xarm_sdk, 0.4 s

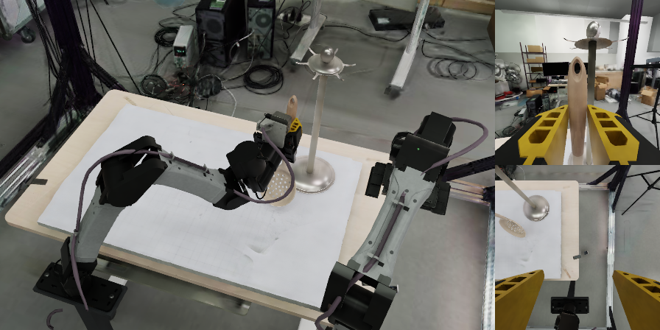R 276 -353 307, 45 -1 -89, 0 -100 1, 94. L 439 -69 285, 96 -15 23, -16 -99 0, 22. Camera -426 -260 1094, 64 22 -74, 33 -95 0
right.set_servo_cartesian([275.7, -352.8, 307.2, 179.4, -26.6, 0.2])
right.set_gripper_position(850)
left.set_servo_cartesian([438.6, -68.9, 284.5, -0.4, -76.4, 171.4])
left.set_gripper_position(202)

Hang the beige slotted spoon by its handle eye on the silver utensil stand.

left.set_servo_cartesian([434.1, -90.5, 293.5, -1.6, -72.0, 170.1])
left.set_gripper_position(0)
